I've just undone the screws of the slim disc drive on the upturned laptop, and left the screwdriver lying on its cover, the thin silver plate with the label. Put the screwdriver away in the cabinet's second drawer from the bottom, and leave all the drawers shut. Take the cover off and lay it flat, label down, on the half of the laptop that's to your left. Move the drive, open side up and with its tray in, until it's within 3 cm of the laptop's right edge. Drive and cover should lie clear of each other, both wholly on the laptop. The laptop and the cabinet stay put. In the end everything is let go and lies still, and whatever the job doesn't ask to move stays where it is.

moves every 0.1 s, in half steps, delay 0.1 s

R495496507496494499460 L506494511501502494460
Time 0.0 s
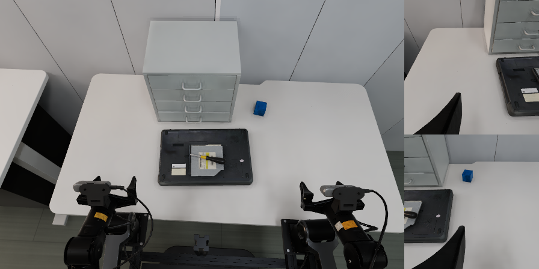C563 R586673301494553585600504505093 L435672303501547588600497501093

R490492512493490495460 L513488520502502488460
R480486525488480490464 L522480537501504480460
R473476534486474488484 L530474548502506473469
R459472551483464484494 L540466565502506461482
R451470562481458483500 L550460575503506453494
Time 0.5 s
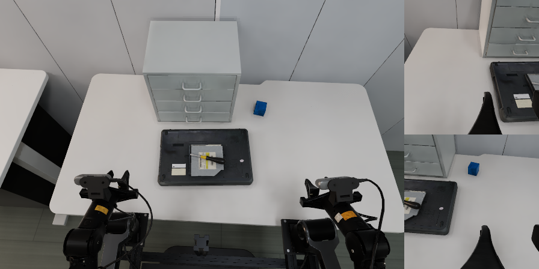C563 R582672306487562577598499518050 L438670309508547588599486499037

R434478575479450479500 L560458590501504443500
R424486584477446479500 L568458599498502436500
R412500588477444479500 L573464606496498432500
R406510589479444479500 L575472608493496430500
R397524584481444481500 L577484610491490430500
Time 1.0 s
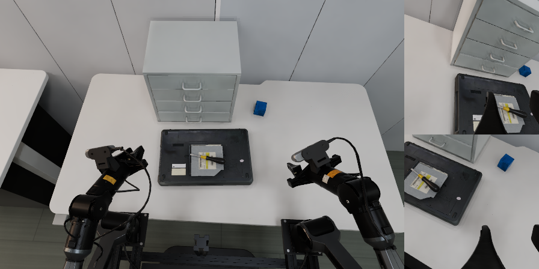C563 R567672321473579555584492553050 L451666328529543585584447499037

R395536579481446481500 L575496608488486433500
R393550571481448483500 L575510606486480433500
R392560563483450484500 L572522604484478436500
R391572553484452486500 L572540598485472440500
R391578545486452486500 L569552595483470442500
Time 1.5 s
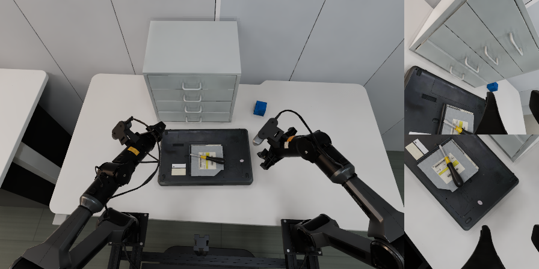C563 R546685334470591529558494581050 L466672348537540584554417515037

R394584534486454488500 L561566584486466446500
R399588525486458488500 L558576576486464449500
R412584517488464490500 L549576559492466461500
R423578510491468491500 L540576549495468466500
R440562505493474495500 L527564534498472474500
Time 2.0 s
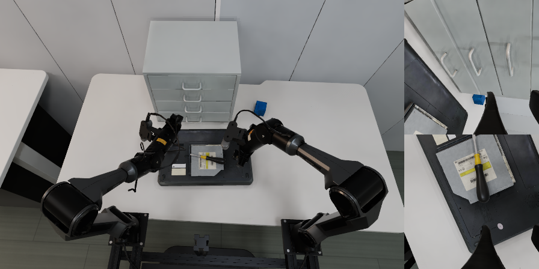C563 R527704338474596509533500595050 L478690362529541587522409535037

R452550503495480497500 L522554525501476480500
R462538504498484498500 L515538518502482486500
R466532503498486500500 L510530515502486490500
R476520504500492500500 L505516509503490493500
R484508504 L505508505503494495500
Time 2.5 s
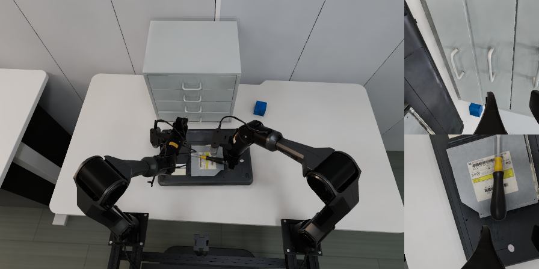C563 R520713337476597502522504598050 L481700364523539589509408537037

R491500505 L503500504
R493498507 L501500504
R493498507 L501500504
R495498507
R495498505
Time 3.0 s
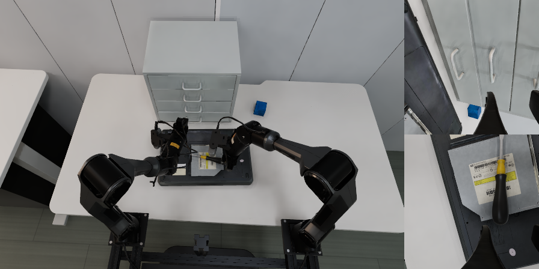C563 R520713337475597502522503598050 L481700365522538590508407537037

R496500503
R498500502
hold
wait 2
R494508501
R488518504
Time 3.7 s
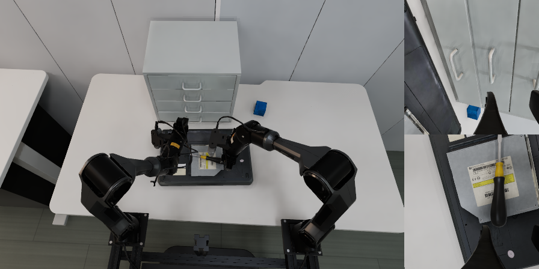C563 R519713338475597503521503598050 L482700365522537590508407536037

R479532505
R473542508
R473544506
R475540506
R480538503
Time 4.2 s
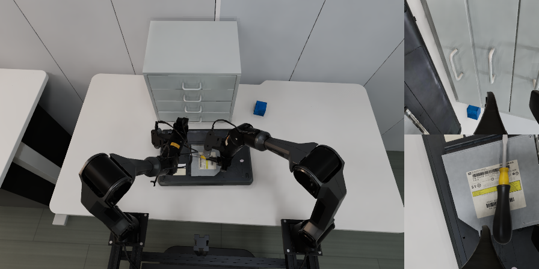C563 R514722339476597502520503598050 L482700365522537590508407536037

R483536505
R486530502
R490526502
R492514499
R496506499
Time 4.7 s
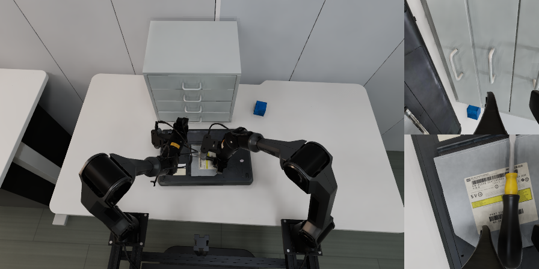C563 R513728340476597503521503598050 L482700365522537590508407536037

hold
hold
hold
R500500498498500502460
R500502498498500500460
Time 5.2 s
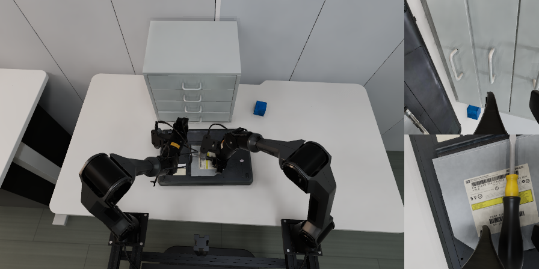C563 R512728339475597503521503598030 L482700365522537590508407536037

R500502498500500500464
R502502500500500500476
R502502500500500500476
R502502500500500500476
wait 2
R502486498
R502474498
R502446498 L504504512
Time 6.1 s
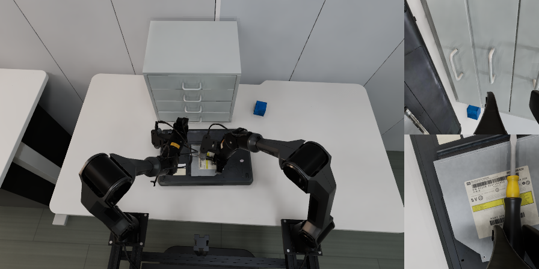C563 R512727340474597503521503598024 L482700365522537590508407536037

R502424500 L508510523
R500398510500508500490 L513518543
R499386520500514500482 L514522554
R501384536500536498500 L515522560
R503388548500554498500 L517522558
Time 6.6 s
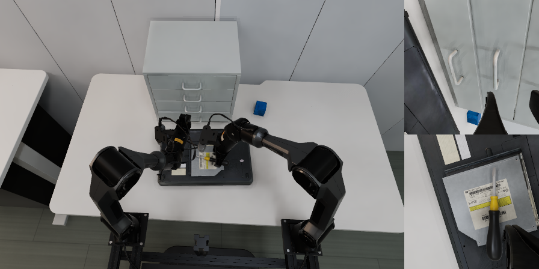C563 R510710342474596504528504596000 L484704373521538590507407537037

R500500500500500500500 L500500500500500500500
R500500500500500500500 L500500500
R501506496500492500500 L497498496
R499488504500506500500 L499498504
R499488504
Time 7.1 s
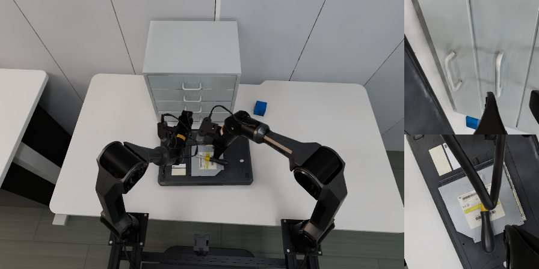C563 R510707344474596506535504594000 L485704375521537590507407537037

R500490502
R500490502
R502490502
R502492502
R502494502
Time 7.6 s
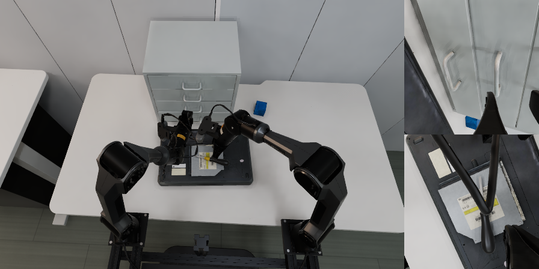C563 R510706344474596506536504593000 L485704375521537590507407537037

R502496502
R500496502
hold
hold
hold
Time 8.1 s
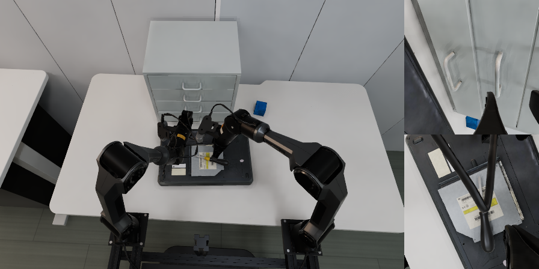C563 R510706344475597506536504593000 L485705375521538590507407537037

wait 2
R505510495500498500540 L502504510
R510520488500494500540 L503508522
R519538479500490500539 L507514531
R524554474500486500519 L510516537
R526562474500484500506 L512518539500504502500
R526564474500484500500 L512518539
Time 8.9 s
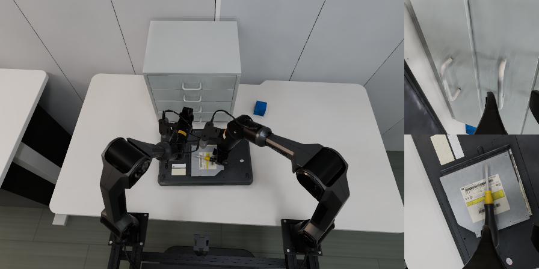C563 R514712340476597504529503596049 L486707382520538590507407537037

R515558481502490502500 L513516532
R506552489502494502500 L512514526
R497548496 L508508515
R494550499 L505504505
R491548497 L504502501
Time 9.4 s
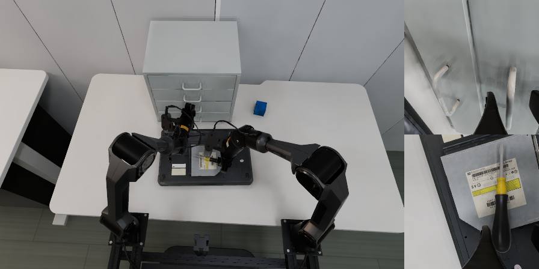C563 R516721338476597504524502597049 L487709387521538590508407537037

R491544497 L504502499
R495532497 L504502499
R497522494 L504502499
R499516492
R499516492
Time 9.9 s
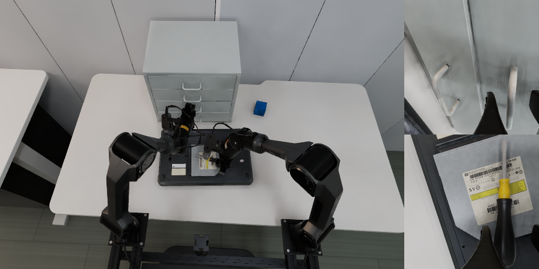C563 R515725339475597505525502597049 L487709387521538590508407537037

R501516492
R501516494
R501512494
R499506496
hold
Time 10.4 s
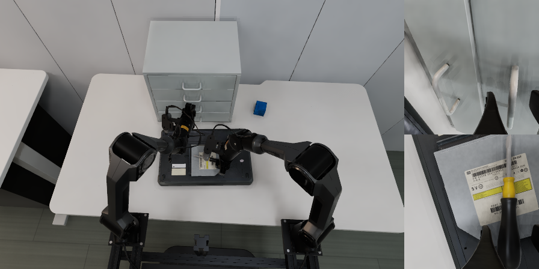C563 R515727338475597504525503597049 L487710387521538590508407537037

hold
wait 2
R502508498
R504514497498498502500
R504512497
R502506500
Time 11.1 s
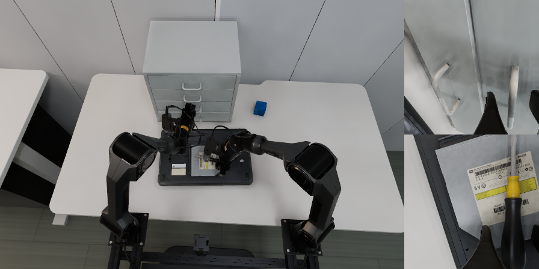C563 R515728337475597503523504597049 L487710387521538590508407537037

hold
R503500504
R503500504
R503500504
R503500504
hold
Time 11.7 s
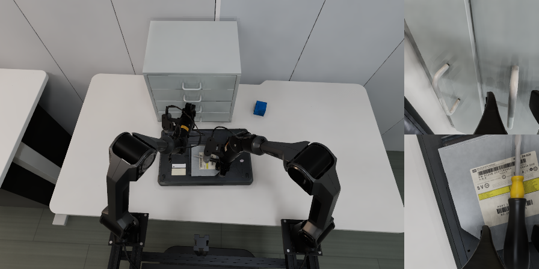C563 R515728337474597503523504597049 L487710387521538590508407537037

hold
hold
hold
R500500500500500500460 L500498500500500500463
R500500500500500500460 L500498500500500500463
R500500500500500500464 L500498500500500500478
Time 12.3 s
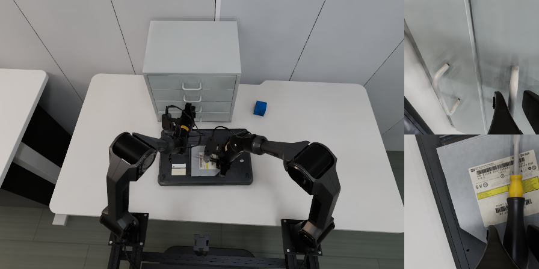C563 R515728337474597503524504597025 L487711386521539589508408538007

R500500500500500500476 L500490502504500499493
R500500500500500500476 L500492502505502505494
R500500500500500500476 L500492502505502505494
L500492502505502505494
L500492502505502505494
L500492502505502505494
L500492502505502505494
R500488500 L500492502505502505494
R500476500 L500494502503502506494
R500460500 L500494502503502506494
R500444500 L500494502503502506494
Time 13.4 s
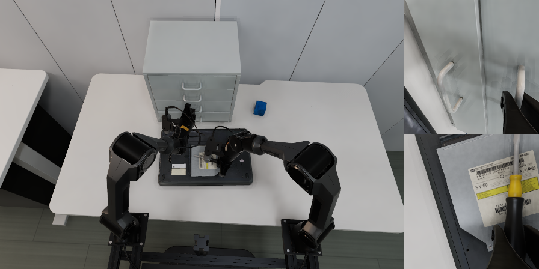C563 R515727337474597502524504597025 L487711386521539589505408539007

R498424502 L500494502503502506494
R499412504 L500494502503502506494
R498398514502510500490 L500494502503502506494
R495392523502520500490 L500494500
R492394542502538500490 L500494502
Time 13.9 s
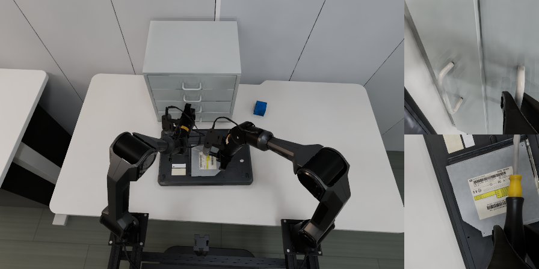C563 R514709340474596504531505595025 L487711386521539590506408539007

R488400554502552500490 L500496500
R489412558502556500490 L500496500
R490422554502554498490 L500496502
R494442543499544496490 L500496500
R497452535499538496490
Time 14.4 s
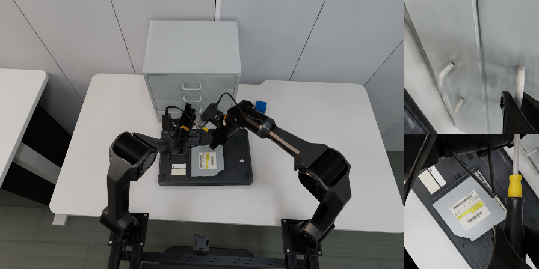C563 R512694352476596514561504579025 L487711386521539590508408539007

R498464525500526498490
R499472518500520498490
R499482508502510498490
R501488504
R502492502
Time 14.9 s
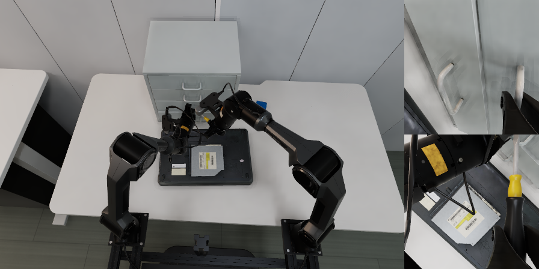C563 R511690355478596516570504571025 L487711386521539590508408538007

R500492500
R500492500
R500492500
R500492500
R500494500
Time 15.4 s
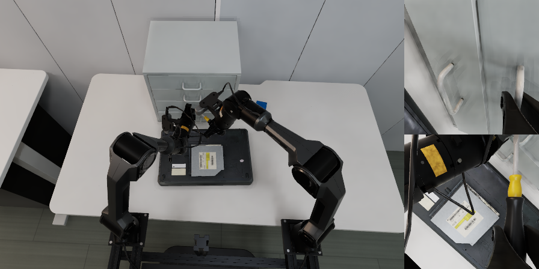C563 R511690355479596516570503571025 L487711386521539590508408538007

hold
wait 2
L500502490
L503504479
L504506457
L503508441
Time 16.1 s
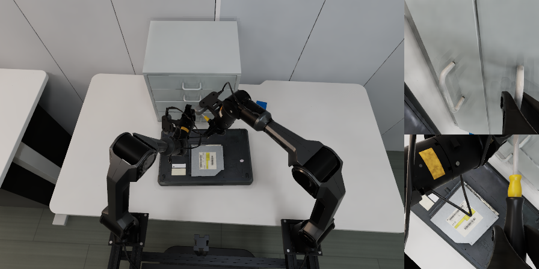C563 R511689355480596517570503571025 L487711383521539590509408538007

L500508421
L500508407
L501508397
L502508392
L500508395
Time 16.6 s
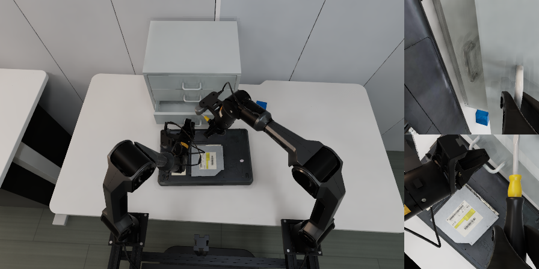C563 R511689355480596517570503571025 L487711366521538590510408537008

L501508397
L501508411
L502508423
L501508443
L501506455
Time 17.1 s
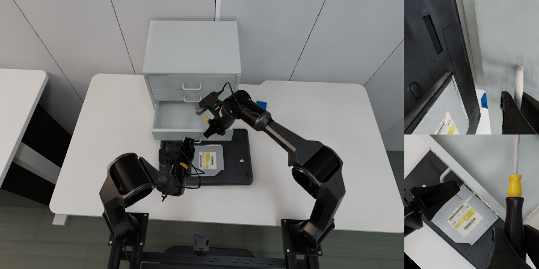C563 R511689355480596517570503571025 L487711350521538590510407537008

L502506471
L502506484
L500506490
L501506492
L501506492
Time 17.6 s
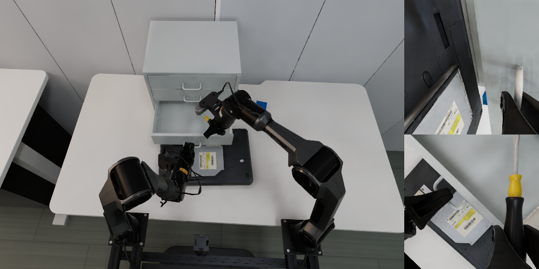C563 R511689355480596517570503571025 L487711347521538590510407537008

L501506492
L501506494
L502506498
L502504500
L502504500
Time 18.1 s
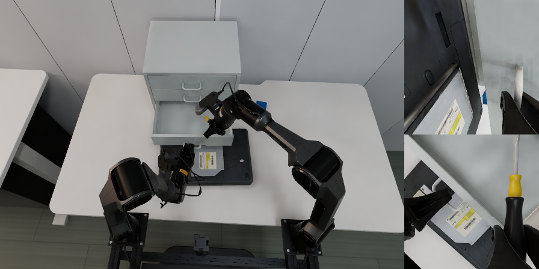C563 R511689355480596517570503571025 L487711346520537590510407536008

L502504500
L502504500
L500504500
hold
R499508508498506498490
R496514515498510498490
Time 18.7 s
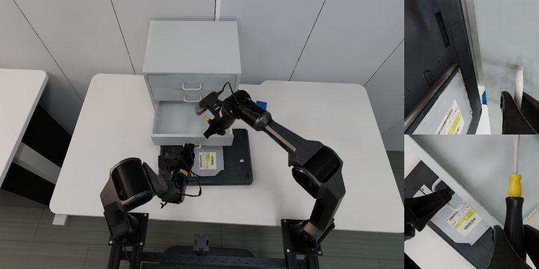C563 R511689356479596517571503571025 L487711346520537591510407536008

R494528529495520497490
R494542539493526495490
R493552548493534493490
R492556552493538493490
R495560547495536495490
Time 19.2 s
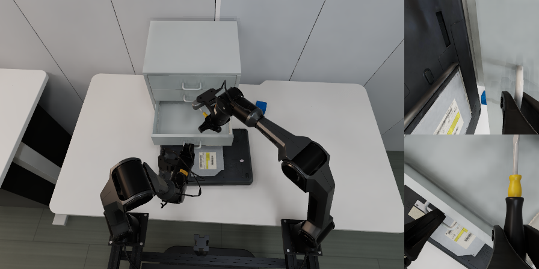C563 R508695363484597518582503558025 L487711346520537591508407536007

R500562542497530496490
R503562534498524498490
R501558532502522502490
R500550526505516503490
R499548522507512503490
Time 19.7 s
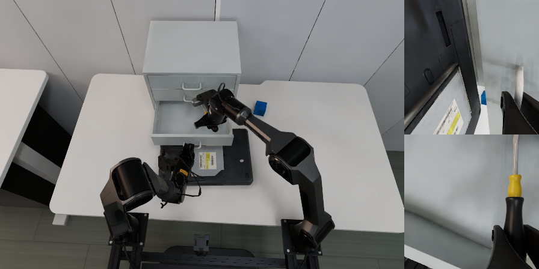C563 R508705369488597520591502542025 L487711346520537591508407536007

R502550516506508501490
R504552512506506501490
R503548510504506501490
R501544508504504501490
R501532506
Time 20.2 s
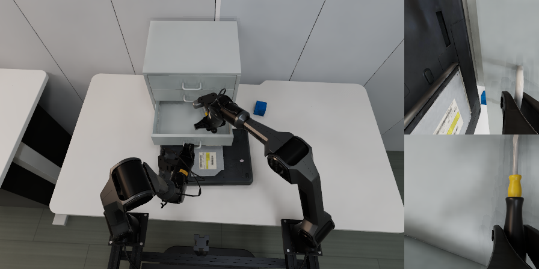C563 R508712371488596524592502539025 L487711346520537591508407536007

R503524504
R504518501
R504518501
R502516502
R502516502
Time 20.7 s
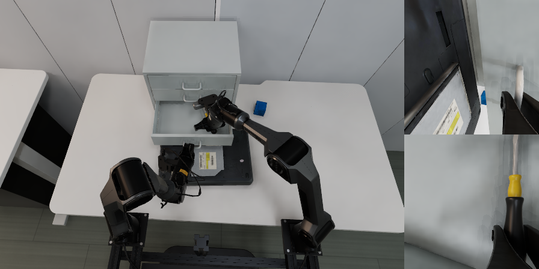C563 R508713371487596525592502539025 L487711346520537591508407536007

R502514502
R502510502
R502506502
R502500502
hold
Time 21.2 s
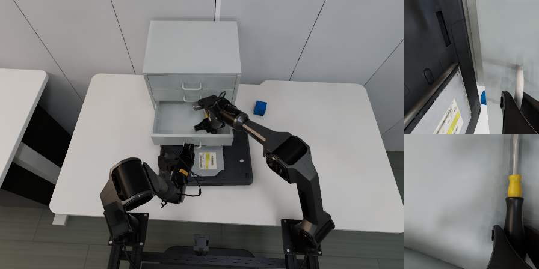C563 R508715371488596525592502539025 L487711346520537591508407536007

hold
hold
hold
R500500500500500500514
R500500500500500500509
R500500500500500500507
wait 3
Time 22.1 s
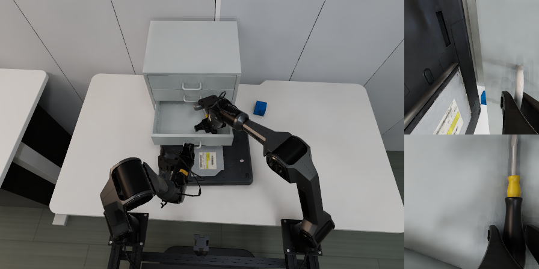C563 R508714371488596525592502539033 L487711346520537591508407536007

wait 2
R502486498
R501474496
R503450493
R505430491
R507404483502494502500
R512392474502488502500
R520380461503476504500 L502500512
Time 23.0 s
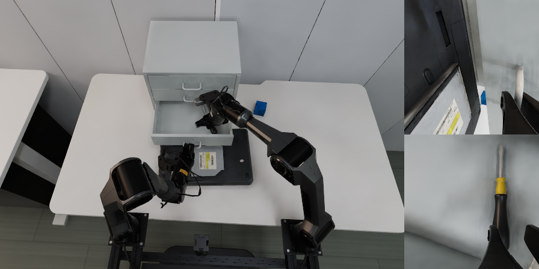C563 R510702370488596526592501540033 L487711346520537591508407536007

R527376451503468504500 L500500524
R549424448496448501500 L501498544
R573480446487430494500 L503498560
R585520445483418494500 L502498581
R582530441484412498500 L502496593
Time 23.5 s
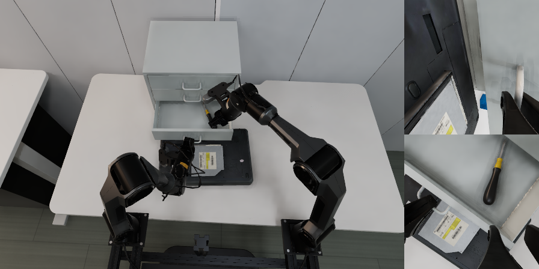C563 R521689362480596518572502570033 L487711355520538590508407537007

R571522437491412507500 L501496603
R563514434496414515500 L500496607
R551508438503422520500 L499496601
R540504445508432523500 L500496591
R528500457510444523500 L499496573
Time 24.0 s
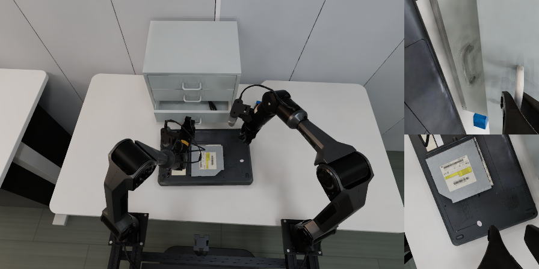C563 R536693349468595500524508597033 L487711376520538590508408537007

R519496465509454521500 L499496559
R508494474509466517500 L499496545
R503494479506476515500 L499496535
R498494486504486512500 L498498529
R495494491501494508500 L498498525
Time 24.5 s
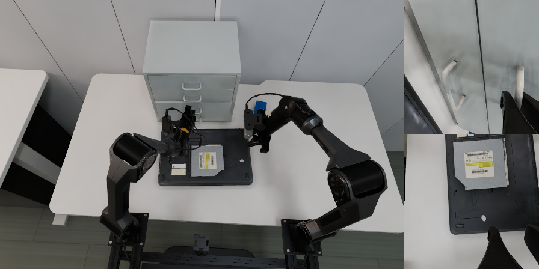C563 R540693344459591496500504600033 L487711386521538590508408538007

R493494495501498506500 L498498516
R493494495 L499498508
R493496495 L501498508
R493494495 L501498508
R493496497 L501498508
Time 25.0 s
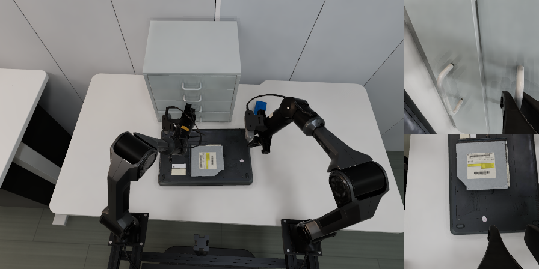C563 R540693344458591496500504600033 L487711387521538590508408538007

R496498499 L501498508
L501498508
L501498508
L501498508
L501498504502502500524
L500498502502502500524
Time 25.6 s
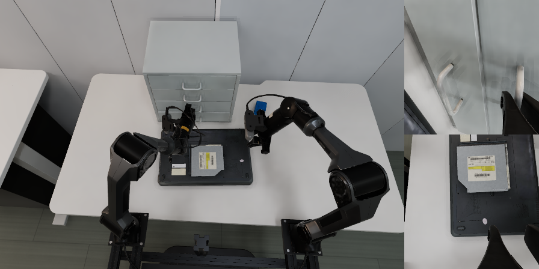C563 R539692344457590496500504600033 L487711387521538590510408537013

L500498502501498496517
L494500501498492488500
L488500490496490484500
L483498478495490483500
L479496457495488483500
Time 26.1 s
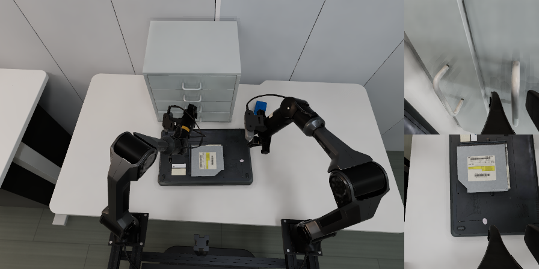C563 R539692344457590496500504600033 L488711386523539589517408536029

L477488439497488482500
L485486417495488483500
L492490404491486481500
L503498386485486484500
L509502375482484487500
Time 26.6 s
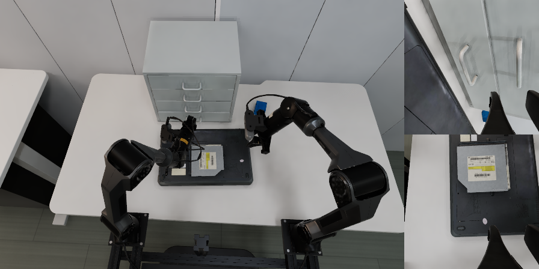C563 R539692344457590496500504600033 L489711368524543587519410539029

L512506367480484489500
L512510363478484489500
L508518363476482489500
L504524366476482489500
L494532382476478491500
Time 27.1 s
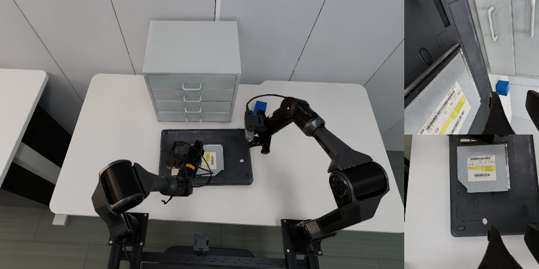C563 R539692344457590496500504600033 L496712340523553582522415549029

L486536397476476491500
L478534420480474491500
L476532435484476490500
L477524455489478492500
L475522469491478493500
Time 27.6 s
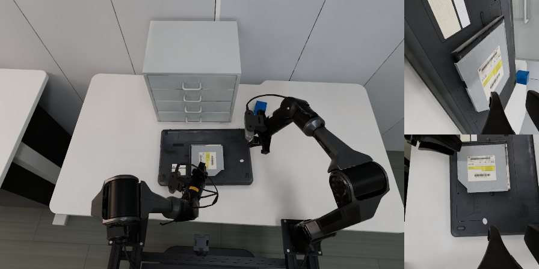C563 R539692344457590496500504600033 L498718322520562576521422559029

L474516486495478493500
L477510495497480492500
L478506501498480490500
L480504503498482490500
L480504503498482490500
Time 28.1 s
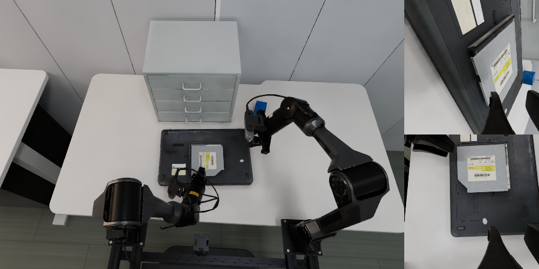C563 R539692344457590496500504600033 L497719320518563575521423560029

L480504503498482490500
L482504503498484490500
L486504500497488492500
L492504499497492496500
L496502501
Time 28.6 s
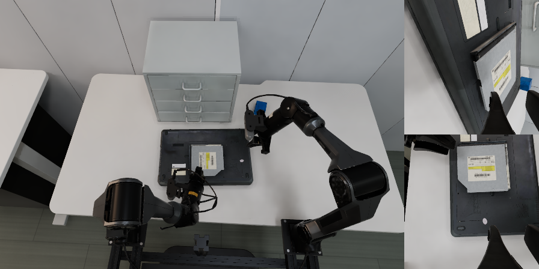C563 R539692344457590496500504600033 L495719320515563576514423562029

hold
hold
hold
L498508500504498499486
L494516501508494499486
